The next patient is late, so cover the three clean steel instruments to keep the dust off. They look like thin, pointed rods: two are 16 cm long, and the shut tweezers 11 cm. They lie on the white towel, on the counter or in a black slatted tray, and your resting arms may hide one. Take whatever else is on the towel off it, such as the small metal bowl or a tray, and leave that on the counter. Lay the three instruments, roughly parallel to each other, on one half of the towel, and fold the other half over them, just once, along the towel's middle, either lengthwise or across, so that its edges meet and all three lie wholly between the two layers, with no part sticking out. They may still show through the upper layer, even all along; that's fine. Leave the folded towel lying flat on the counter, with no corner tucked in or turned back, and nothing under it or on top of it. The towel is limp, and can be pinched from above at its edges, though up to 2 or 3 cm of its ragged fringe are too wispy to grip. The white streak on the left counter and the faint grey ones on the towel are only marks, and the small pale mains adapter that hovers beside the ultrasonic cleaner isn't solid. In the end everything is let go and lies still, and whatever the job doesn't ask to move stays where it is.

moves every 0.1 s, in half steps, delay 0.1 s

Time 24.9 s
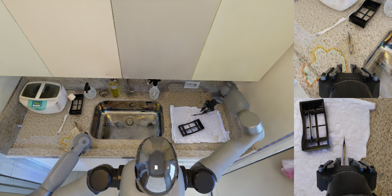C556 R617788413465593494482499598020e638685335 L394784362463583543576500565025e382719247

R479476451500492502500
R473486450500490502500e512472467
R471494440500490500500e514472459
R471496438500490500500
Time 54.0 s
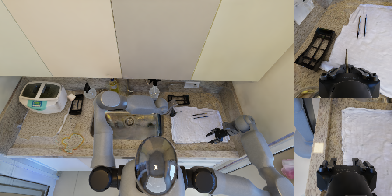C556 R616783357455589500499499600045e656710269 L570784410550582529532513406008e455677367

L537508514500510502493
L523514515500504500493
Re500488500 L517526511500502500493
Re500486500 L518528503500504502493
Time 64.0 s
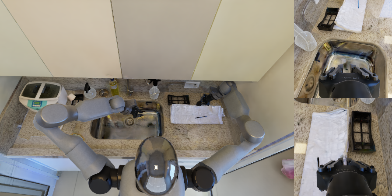C556 R607783427455589508499491600009e642700333 L504767397551582525524514404020e405655331

R504524506e480488527
R512520505496502496491
R506516506
R502518504496500500491
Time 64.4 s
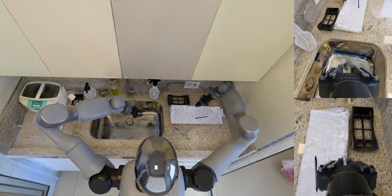C556 R607787428456589504500495600009e638700338 L504767397551582525524514404020e405655331

R502518500e485496519
R504516500496500498491e485490517
R508514502
R504510504498500500491
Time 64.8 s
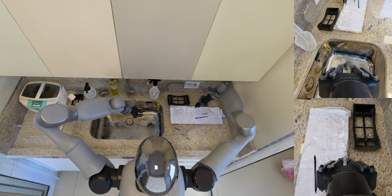C556 R607790428456590502499498600009e636699341 L504767397551582525524514404020e405655331

R502512502
R504512500
R502506500e492494508
R502504500e494492508
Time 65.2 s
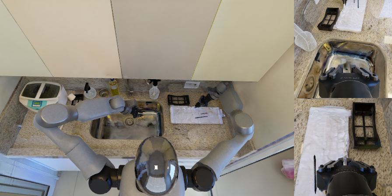C556 R607791428455589501500499600009e635700342 L504767397551582525524514404020e405655331

R504502502
hold
hold
hold
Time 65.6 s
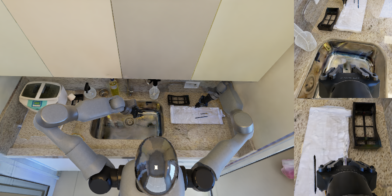C556 R607791428455589501499499600009e634699343 L504767397551582525524514404020e405655331

hold
hold
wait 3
R500500500498500500517
R500500500498500500517
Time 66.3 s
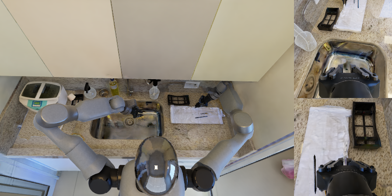C556 R607791428456590501500499600010e634699343 L504767397551582525524514404020e405655331

R500502498500500500514
R500502496500500500505
hold
hold
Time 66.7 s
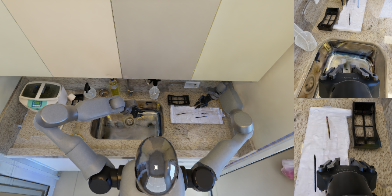C556 R607792428456590501500499600025e634699343 L504767397551582525524514404020e405655331

hold
R508478496
R514454495
R518440469508500500534
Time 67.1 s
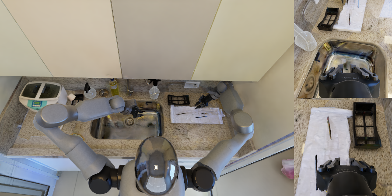C556 R608789428456590500499499600025e636698340 L504767397551582525524514404020e405655331

R515440443514500499534
R510452428512500501524
R498460432512498503507e550474403
R497470442512498503500e537482418
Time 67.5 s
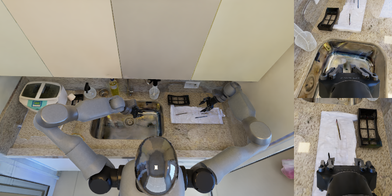C556 R612779417456590508500491600058e646692325 L504767397551582525524514404020e405655331

R501474446510498501500
R499476450510498501500
R498476458508500500500
R498480466506500500500
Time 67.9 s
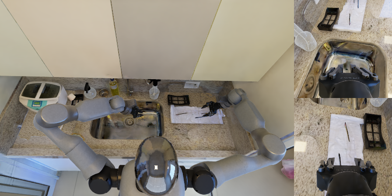C556 R613774406456589514500485599059e652691309 L504767397551582525524514404020e405655331

R495486480
R497488484504498502500
R501490484504498500500
R501490484504500500500
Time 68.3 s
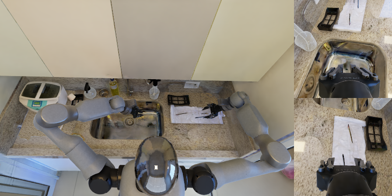C556 R613772402456588516500482598059e654693302 L504767397551582525524514404020e405655331

R497490488
R499490490
R501492490504500500500
R501492490
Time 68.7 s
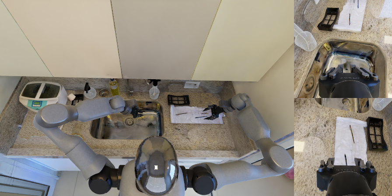C556 R614770399456588517500480598059e655695298 L504767397551582525524514404020e405655331

R498492492e503498484
R498492494e501494490
R498496498
R498498500
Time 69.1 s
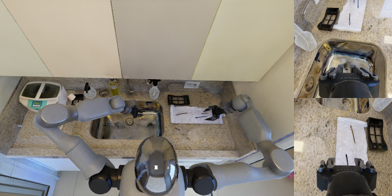C556 R614769398456588518500479598059e656695296 L504767397551582525524514404020e405655331

hold
R498496502
R498496502
hold
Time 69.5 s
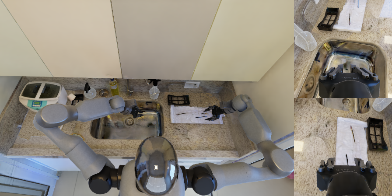C556 R614769397456588519500479598059e656695295 L504767397551582525524514404020e405655331

hold
hold
hold
hold
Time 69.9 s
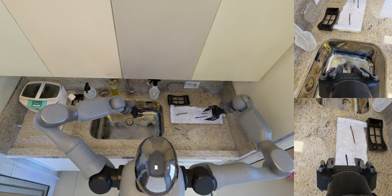C556 R614769398456588519500479598059e656695295 L504767397551582525524514404020e405655331

hold
hold
hold
hold
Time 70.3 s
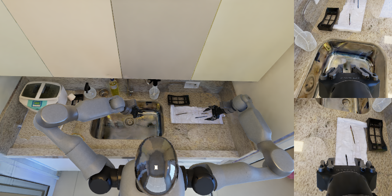C556 R614769398456588519500479598059e656695295 L504767397551582525524514404020e405655331

done
